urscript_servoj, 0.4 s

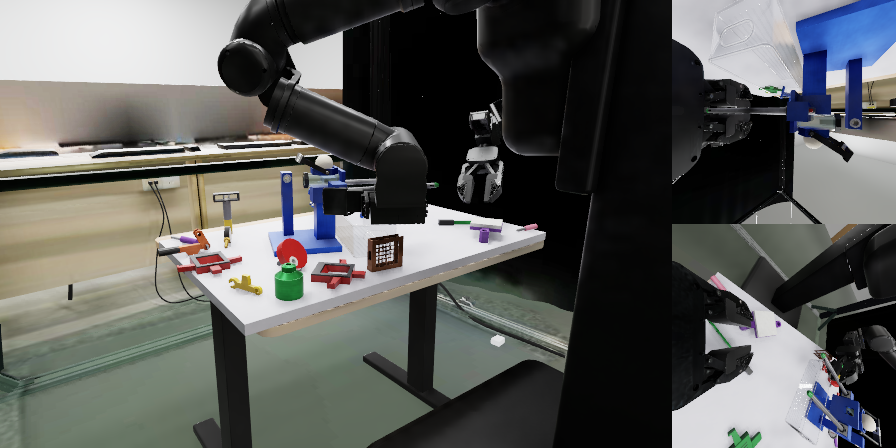R joints 93 -115 -53 -83 -41 -32 66, 294 -247 75, -41 64 -65, 89 44 -12, 35. L joints -74 42 -147 -138 -170 -65 -79, 306 59 134, 80 -60 -6, 6 -2 100, 12. Camera -407 690 313, 79 -55 -26, -57 -82 0
servoj([1.6298, -2.0133, -0.9272, -1.4490, -0.7108, -0.5554, 1.1591]) # right
rq_move(145) # right
servoj([-1.2845, 0.7272, -2.5712, -2.4021, -2.9669, -1.1260, -1.3779]) # left
rq_move(218) # left

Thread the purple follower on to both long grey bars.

servoj([1.6583, -1.9964, -0.9226, -1.4124, -0.6030, -0.6703, 1.1029]) # right
rq_move(144) # right
rq_move(255) # left
